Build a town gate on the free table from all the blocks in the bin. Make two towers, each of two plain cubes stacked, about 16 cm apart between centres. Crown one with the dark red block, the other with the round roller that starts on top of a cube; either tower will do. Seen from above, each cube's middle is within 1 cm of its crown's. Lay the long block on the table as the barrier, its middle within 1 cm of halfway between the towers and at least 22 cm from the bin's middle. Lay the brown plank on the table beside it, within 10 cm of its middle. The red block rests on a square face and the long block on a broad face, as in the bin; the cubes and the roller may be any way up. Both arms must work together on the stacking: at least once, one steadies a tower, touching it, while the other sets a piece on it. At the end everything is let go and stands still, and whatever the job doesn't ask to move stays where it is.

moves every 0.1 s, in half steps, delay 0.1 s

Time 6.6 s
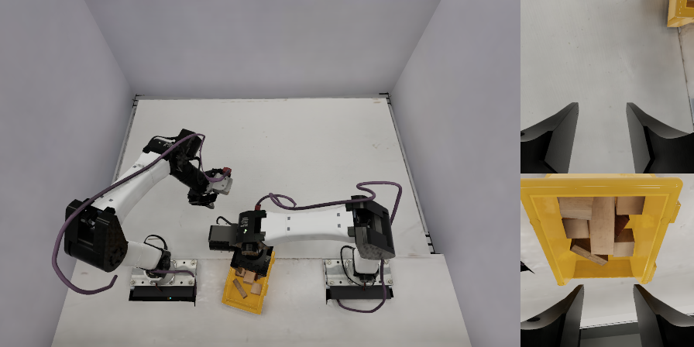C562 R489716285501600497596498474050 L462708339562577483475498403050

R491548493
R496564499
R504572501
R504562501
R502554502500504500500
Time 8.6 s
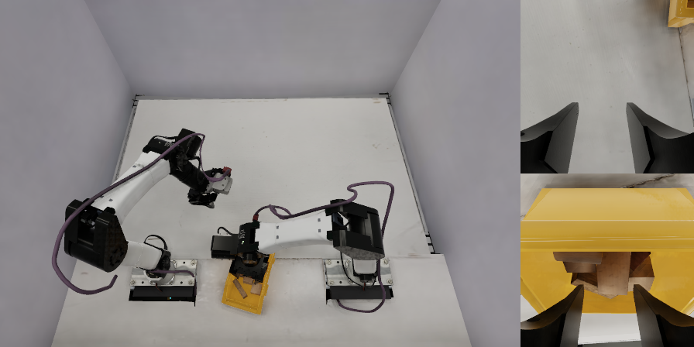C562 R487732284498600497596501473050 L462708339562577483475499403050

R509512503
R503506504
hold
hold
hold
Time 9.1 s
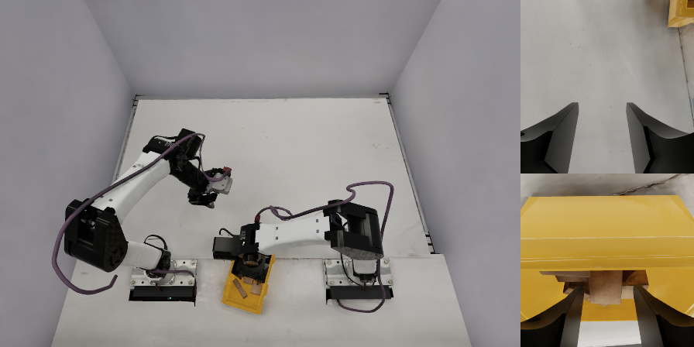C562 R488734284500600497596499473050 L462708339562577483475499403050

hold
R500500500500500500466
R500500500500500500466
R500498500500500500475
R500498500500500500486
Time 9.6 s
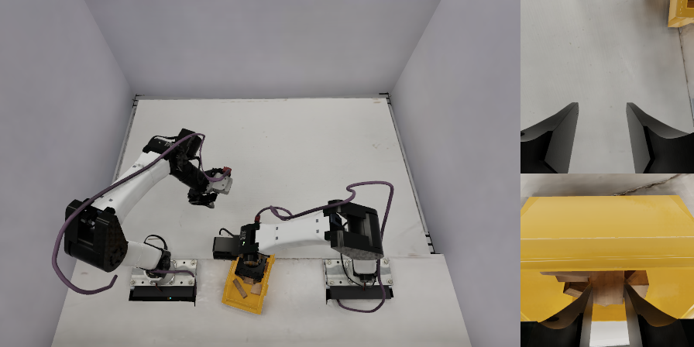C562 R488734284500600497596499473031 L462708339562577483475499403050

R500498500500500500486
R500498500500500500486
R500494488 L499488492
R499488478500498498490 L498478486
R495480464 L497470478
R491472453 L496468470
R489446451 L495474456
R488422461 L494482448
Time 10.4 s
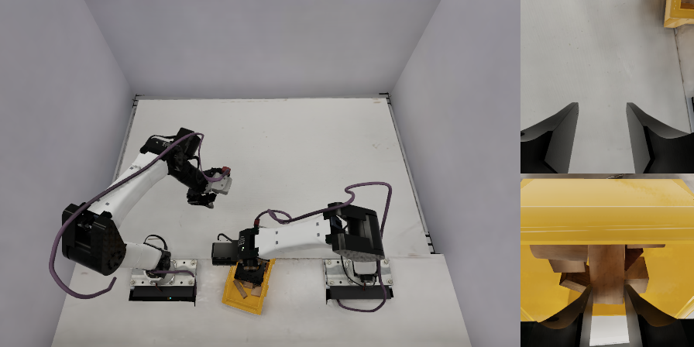C562 R488733280500600497596499473031 L462705337562577484475500403050

R491428477 L495490456
R496416486 L493504453496498501500
R503406491 L493512451494498503500
R505400493 L493516453
R514390496503494504490 L495512454
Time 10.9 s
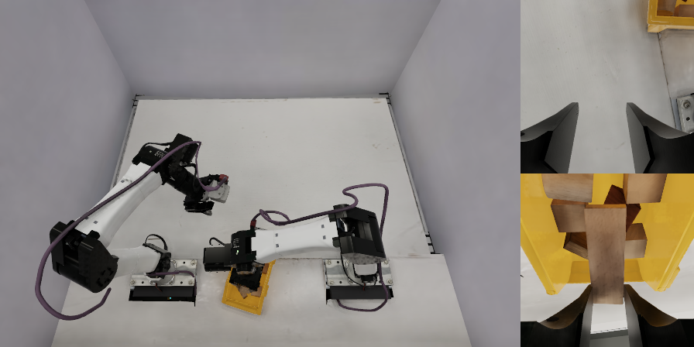C562 R486722277502600497596497473031 L462702330562576484475500403050

R530386498505488505490 L495514456
R536396499505486505490 L494516460
R553416504508474511490 L498516458
R568440508512464514490 L500518458
R585466512515456516490 L503520453
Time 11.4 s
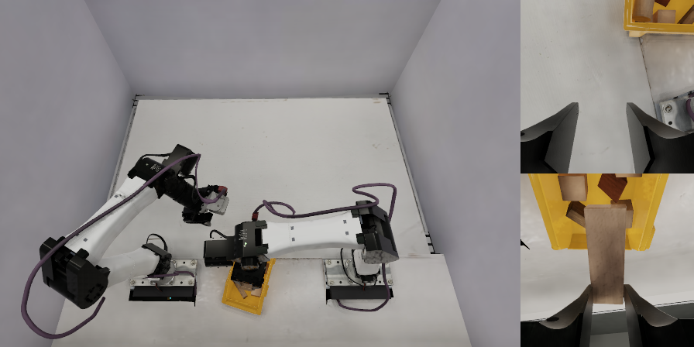C562 R489708277499600497597500477031 L462703322563576482474499403050

R593488512517452516490 L503520455504496501500
R586502518519450517490 L507518463504494501500
R574508523519448519490 L507520467505494503500
R563510531517448520490 L510520472503492504500
R556510536517446520490 L513520476503492504500
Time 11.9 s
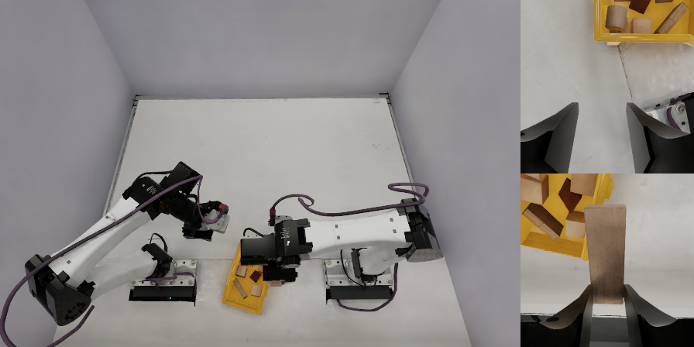C562 R509708279495600503600505501031 L463704311562576481472500404050

R547512542515450518490 L513520478502490502500
R541512546515452518490 L513518480504490501500
R533512548515454516490 L515518482504490501500
R529512548514454514490 L516516483504490501500
R523512547514456512490 L518516485504490499500
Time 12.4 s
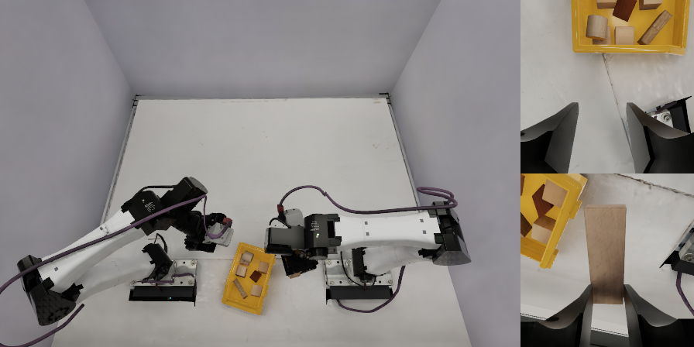C562 R521711286487599506596511526031 L465706304562576481471499404050

R521514547512456510490 L520516485506490499500
R517514546512458510490 L520516485506490499500
R515512546510460511490 L522514487506490499500
R511510545510460511490 L525514490506488497500
R507510547508460511490 L527514490506488497500
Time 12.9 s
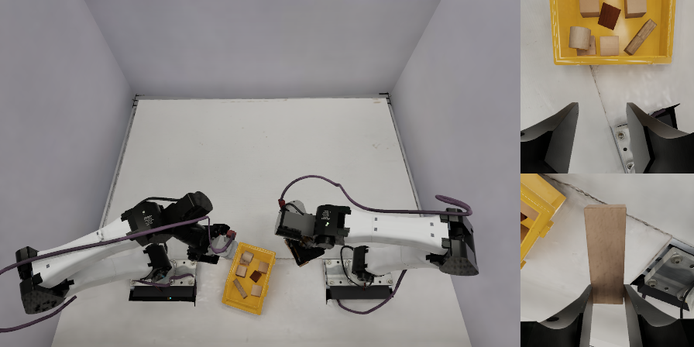C562 R527715295485599507590510543031 L468707297561577480470499404050

R505510548508460511490 L529514490507488495500
R503510548510458511490 L531510489507488495500
R499510549510458513490 L535510489507488493500
R495510549510458513490 L537510488507488493500
R492510552510458513490 L541512488507488493500
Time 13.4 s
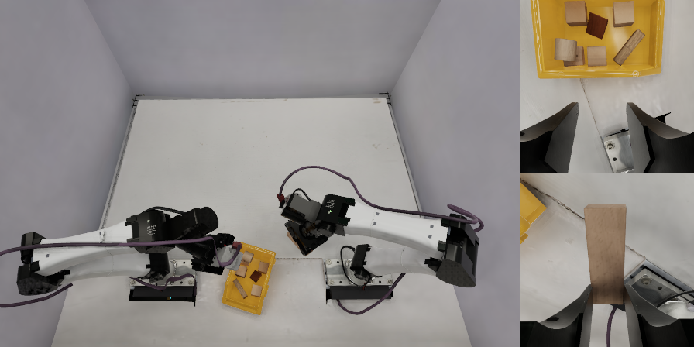C562 R531719303483598507581510557031 L470709291560578480470499405050

R488512554510458513490 L545512487507488495500
R484514557512456512490 L549514487507488493500
R483514559512456512490 L552514484505486493500
R477514564512454514490 L556512486505486491500
R474512567512454514490 L560508485504486489500
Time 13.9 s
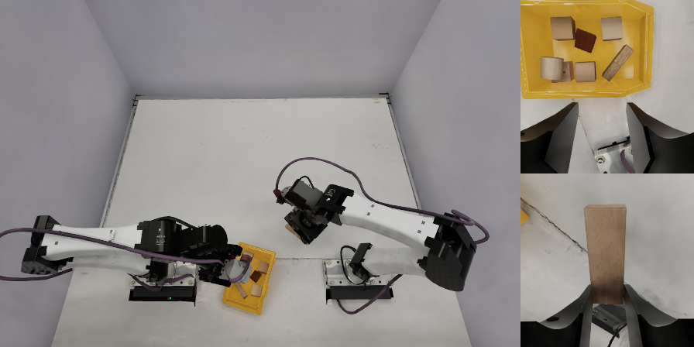C562 R533722312480598506570510571031 L475711285558579481470499405050

R467512574515452516490 L565508486506488489500
R457508579515450518490 L569504486506488487500
R446504587517448522490 L573498487506490485500
R439500594520448523490 L577492487506490483500
R441490578520458523490 L566484494503490479500
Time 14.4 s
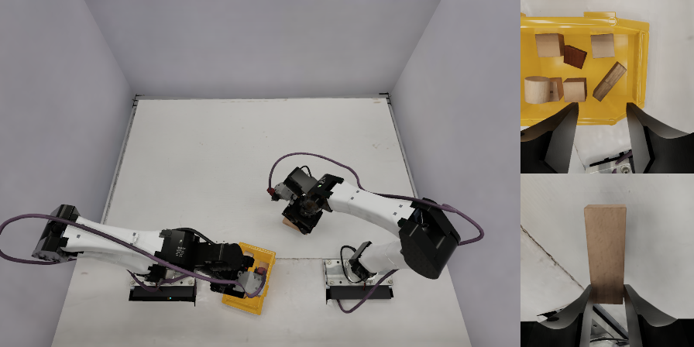C562 R532728322478598501552511585031 L482717280554582483471499404050

R444492573518462524490 L564478495503490477500
R449496566517466522490 L556480498503492477500
R451500566515468520490 L552486496503492481500
R454498559515472518490 L548488497504494483500
R455496549515476518490 L546486499504494483500
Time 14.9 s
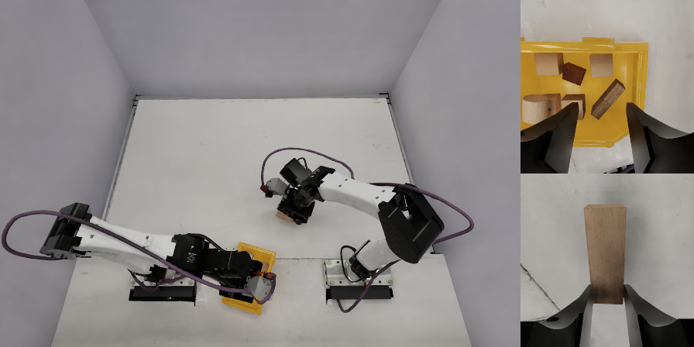C562 R529732331474597500536510593030 L487718277555582484472500404050

R458494543513482518490 L544484499504494483500
R461496538513486518490 L542484500503494481500
R465498534511488517490 L540484500503494481500
R466500531510490515490 L540484500504494483500
R468502527508490515490 L538488500502494486500
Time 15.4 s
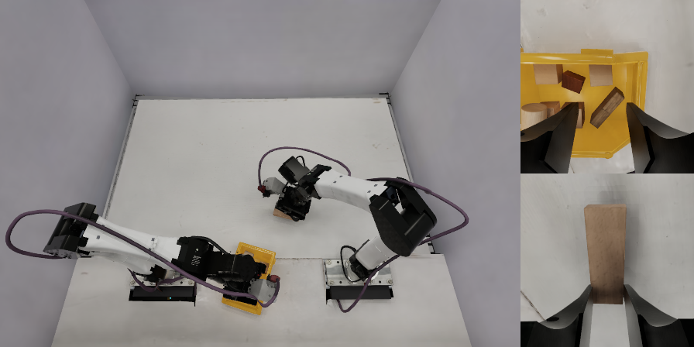C562 R527734335471596500530508595030 L489719276556581484472500404050

R471504525508490513490 L536490501502494486500
R473500522508492513490 L535484503502494484500
R476496518506492511490 L533480503502494484500
R478494515506494511490 L531480503504496483500
R480494513503494510490 L529482504504496485500
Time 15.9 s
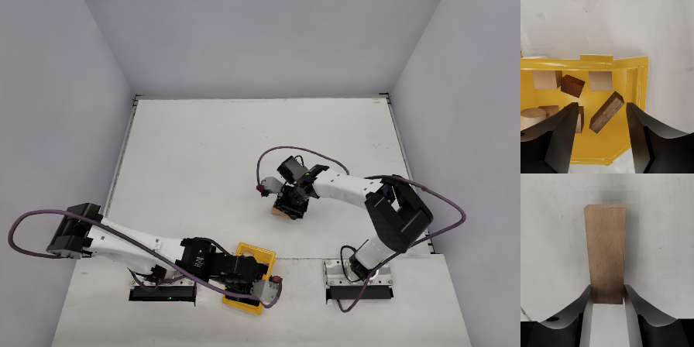C562 R525736337470595501528507596030 L490720276556581484473500404050

R482494513505494509490 L529482504504496485500
R482494513505494509490 L527484504502496486500
R482492513505496509490 L521486503501496490500
R485494510503496508490 L512490502501498494500
R491494505 L504496501
